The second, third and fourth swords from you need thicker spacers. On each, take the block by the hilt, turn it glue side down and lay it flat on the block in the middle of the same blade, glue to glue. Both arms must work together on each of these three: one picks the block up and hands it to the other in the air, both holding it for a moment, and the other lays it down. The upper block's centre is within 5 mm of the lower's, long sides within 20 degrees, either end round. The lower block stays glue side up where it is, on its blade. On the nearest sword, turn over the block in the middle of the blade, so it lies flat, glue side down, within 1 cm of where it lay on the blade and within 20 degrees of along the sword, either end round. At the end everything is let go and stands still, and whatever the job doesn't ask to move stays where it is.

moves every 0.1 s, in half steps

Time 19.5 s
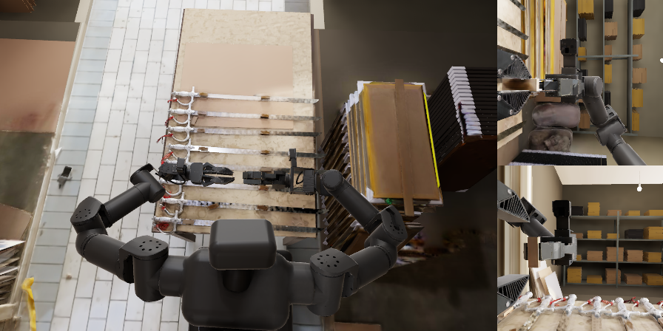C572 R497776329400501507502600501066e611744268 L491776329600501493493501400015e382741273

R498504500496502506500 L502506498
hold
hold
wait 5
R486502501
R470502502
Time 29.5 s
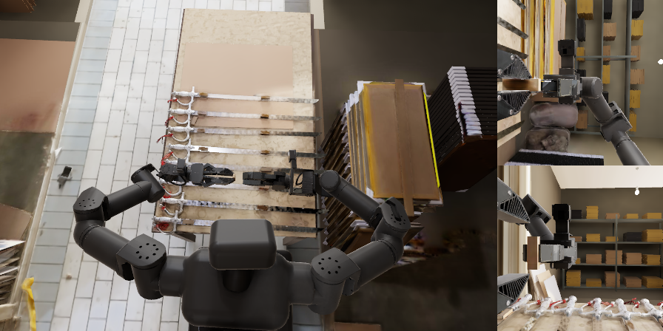C572 R497777329400500507500600501064e613736272 L491777329600501493493500400015e382736280

hold
L500496498
L502496498
L502496498
hold
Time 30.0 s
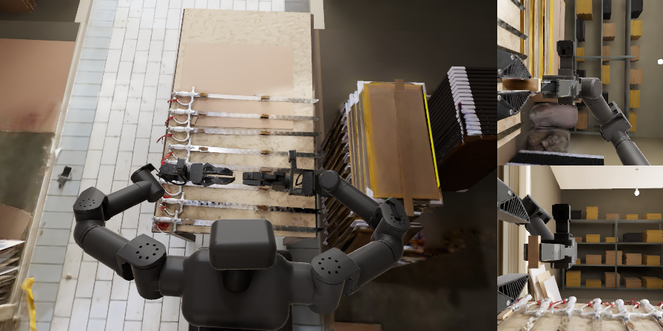C572 R497777329400500508500600501064e613737272 L491777329600500493493501400015e382736280

hold
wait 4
R484500503
R470500506
R466498503
R470498502
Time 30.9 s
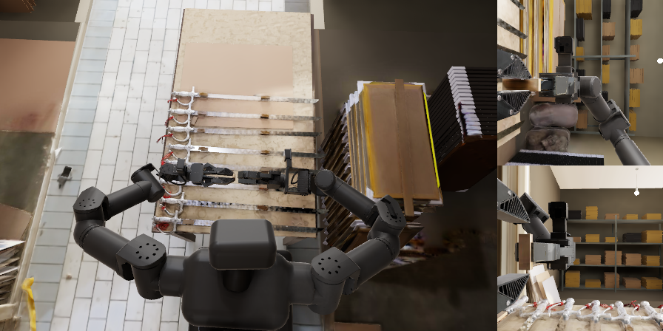C572 R492777330400500508500600501064e611738274 L491777329600500493493501400015e382736280

R478498500
R484498497
R492500499498500500475
R496500498498498500476
R498500498500498500481
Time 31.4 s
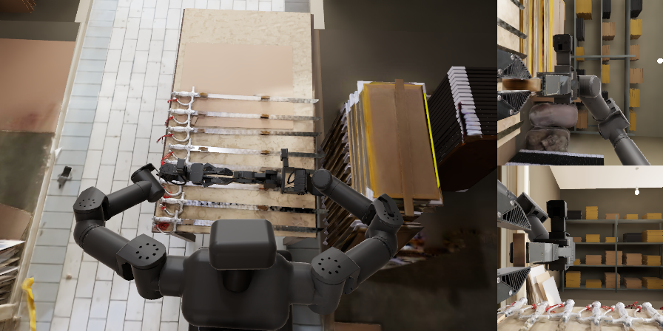C572 R490777330400500507500600500047e609739275 L491777329600500493493501400015e382736280

R500500498500500500493
R500500498500500500493
R498500498500500500493
hold
hold
L500500500498500500521
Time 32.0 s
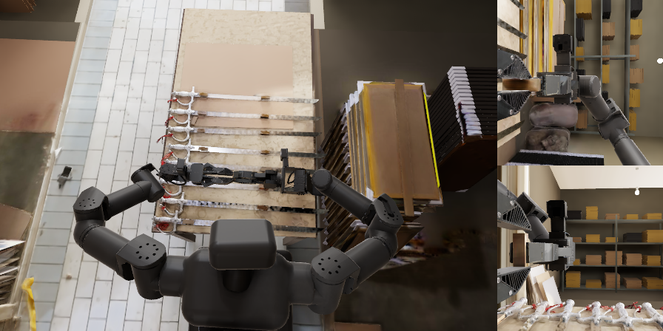C572 R490777330400500508500600500047e609739275 L491777329600500493493501400015e382736280

L498500500498500500521
R510504497499500490490 L492500501500498498521
R520508496498502480490 L486500501500498496510
R534508493498502470504 L480496498499500492505
R539514489495502464500 L477492494499500488500
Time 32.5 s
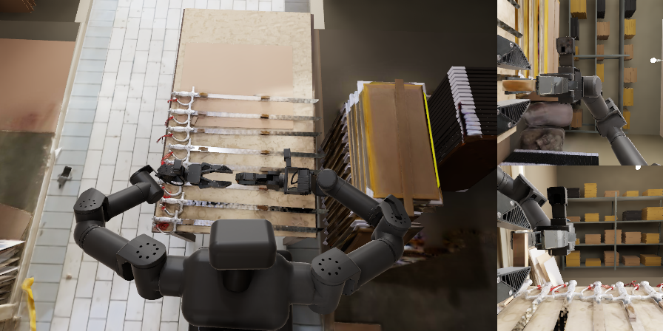C572 R493779329401514508514599498047e613735273 L489776328600497492492501400039e382736280

R541518483497502462490 L481486491497498486500
R539522479497500462490 L487482487497498484500
R536524475495500462504 L491478485499500484500
R536526477497502460500e516482479 L493480484499500486500
R532528474497502460490e513488481 L497478484499500486500
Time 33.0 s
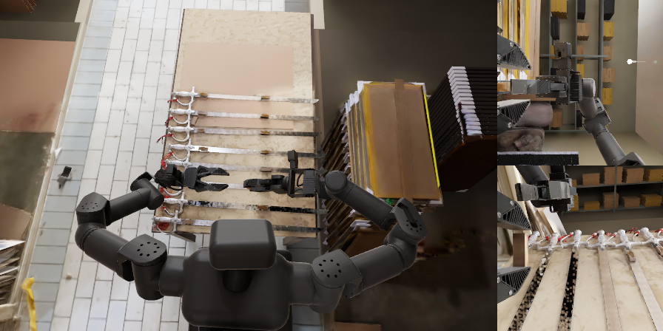C572 R504788323415553508552585493047e619727268 L486770325598482493493501400040e382739277

R528526472495502464490 L499476482499500486500
R528528470495502462504 L501476482499500484500
R528530472497502462500 L503476482499500484500
R524530470497500462490 L503480484497500488500
R524534470495500462490 L503482486497500492500
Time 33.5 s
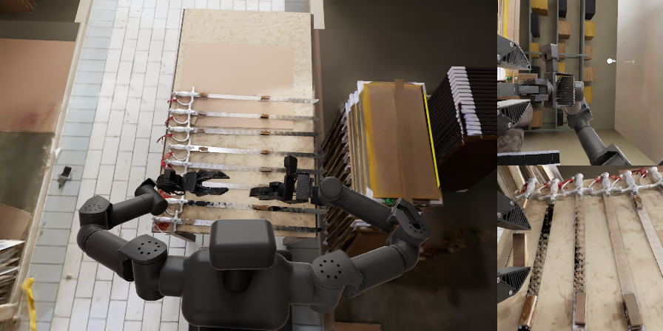C572 R512797316440580507579560489047e619726268 L487765320595470493493500400040e383741276

R518534473495500462504 L502490494
R518536473495502462500
R514536471495502464490
R512538473495500464490
R505522484496498478504e475528520
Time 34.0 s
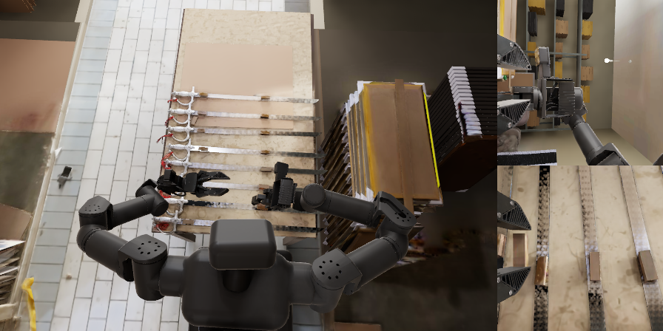C572 R518807309470595504594530485047e613731275 L487764319595469493493500400040e383741276

R501520488499498482500e477526516
R507526491498502480490
R503526488497500482490
R505522492497500484504
R504518496497502484500
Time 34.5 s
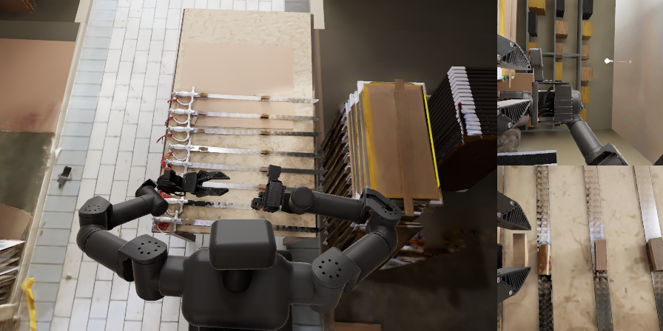C572 R519812307486599502598514484047e608736280 L487764319595469493493500400040e383741276

R502516498499502486490
R500514498499500486490e478490532
R502512498499500486504e477482536
R506510504499500486500
R504512502499500486490
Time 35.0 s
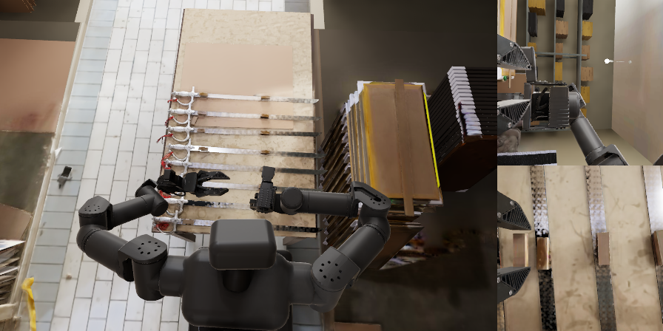C572 R520815306498600500599502484047e602735287 L487764319595469493493500400040e383741276

R502508502499500492490
R500502502500500498504e495480516
R502500504e501478514
R502498506502500500490
hold
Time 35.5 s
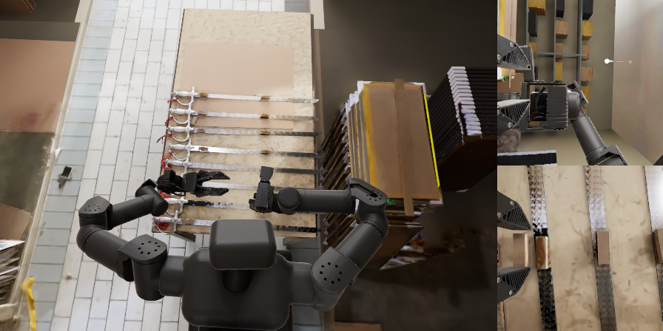C572 R520816306500600500599500483047e600734289 L487764319595469493493500400040e383741276

R502500502500500500504
hold
R500500500500500500490
R502512506
R503522514500498500504
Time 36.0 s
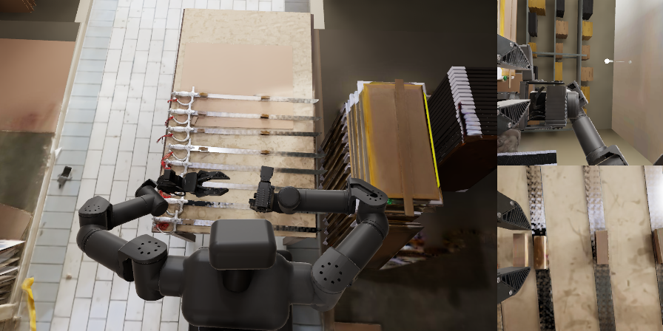C572 R520817307500600500599500484047e600733290 L487764319595469493493500400040e383741276

R503526516
R503526514500500500490e491484517
R503522508e491480517
R505514508502500498504
R500510504
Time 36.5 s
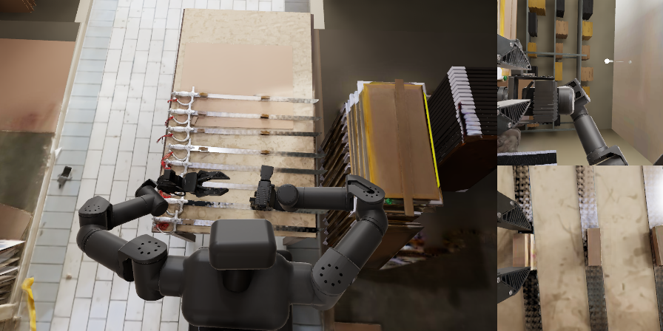C572 R520822309500600500599500484047e599731292 L487764319595469493493500400040e383741276

R500508502500500500490
R500506500
R500504498500498500504e495484512
R500502498500498500517e493480515
R502498502500500498516
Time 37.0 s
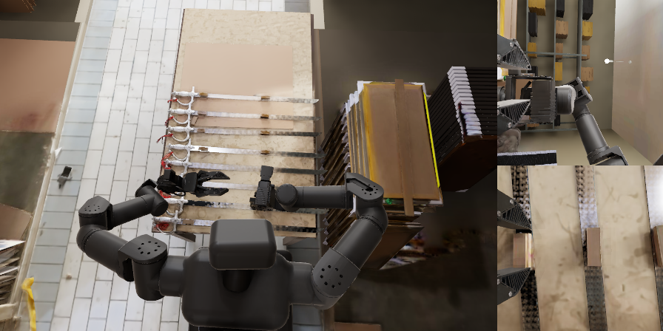C572 R520823309500600500599500485053e598729293 L487764319595469493493500400040e383741276

R498486498500500500511
R494474494
R482464477500498500500
R473460466e485478519
R460468449500494502500e476484524
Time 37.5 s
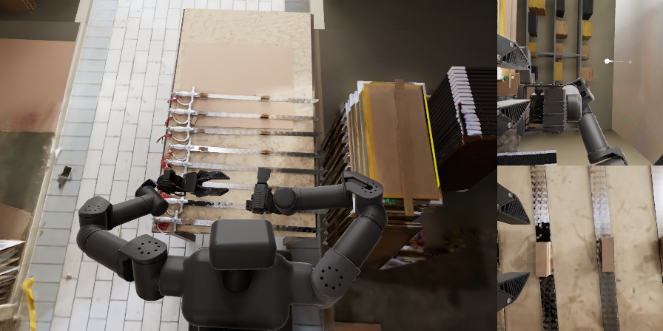C572 R516816304500600500599500485060e596728295 L487764319595469493493500400040e383741276

R462480449502494500500
R475492462
R479498465498496500500
R479500465e470486522
R477502464e464482527
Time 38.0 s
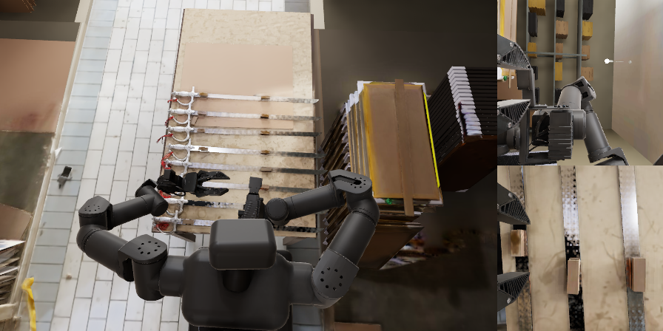C572 R509814295500600500599500487060e590728299 L487764319595469493493500400040e383741276

R484500475
R493500486
R495504488500496500500
R495508486e477480518
R493508484e471476520
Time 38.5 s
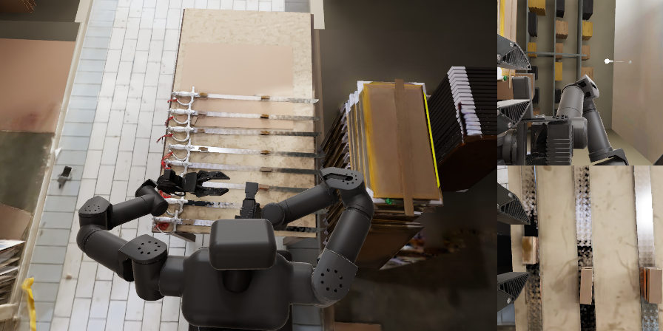C572 R506815291499600500599501489060e585726302 L487764319595469493493500400040e383741276

R497504492
R497504490
R495504490
R495506488e477486514
R499506492e479480514
